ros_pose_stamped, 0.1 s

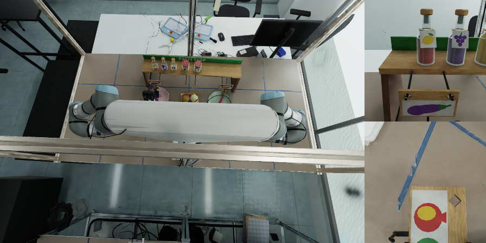R 255 -237 77, 29 23 -93, 87 34 35, 71. L 447 321 247, 92 -3 -39, -3 -100 1, 62. Camera -233 23 1540, 29 2 -96, 4 -100 -1
right_pose: {position: {x: 0.2547, y: -0.2367, z: 0.0770}, orientation: {x: 0.546, y: 0.817, z: 0.177, w: 0.057}}
right_gripper: {position: 0.0713}
left_pose: {position: {x: 0.4471, y: 0.3213, z: 0.2471}, orientation: {x: 0.834, y: -0.009, z: 0.551, w: 0.010}}
left_gripper: {position: 0.0617}

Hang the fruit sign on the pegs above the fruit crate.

right_pose: {position: {x: 0.2537, y: -0.2343, z: 0.0774}, orientation: {x: 0.546, y: 0.816, z: 0.180, w: 0.057}}
right_gripper: {position: 0.0611}
left_pose: {position: {x: 0.4471, y: 0.3213, z: 0.2470}, orientation: {x: 0.835, y: -0.009, z: 0.551, w: 0.010}}
left_gripper: {position: 0.0618}
